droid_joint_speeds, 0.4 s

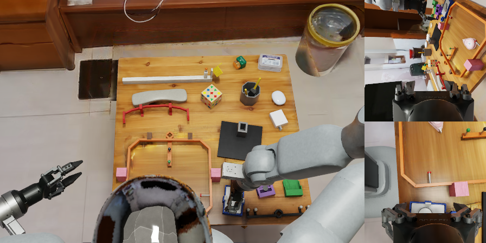R joints 37 50 -126 119 63 -23 -2, 283 -169 66, 2 24 -97, 100 -8 0, 101. L joints 26 16 74 -117 45 -12 -42, 308 260 244, 61 -73 -30, -19 23 -95, 66. Camera -64 -32 1318, 44 0 -90, 0 -100 0

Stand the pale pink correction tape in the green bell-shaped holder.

[-0.08, 0.31, 0.28, -0.12, 0.17, -0.07, -0.09, 0.00, 0.00, 0.00, 0.00, 0.00, 0.00, 0.00, 0.00, 0.35]
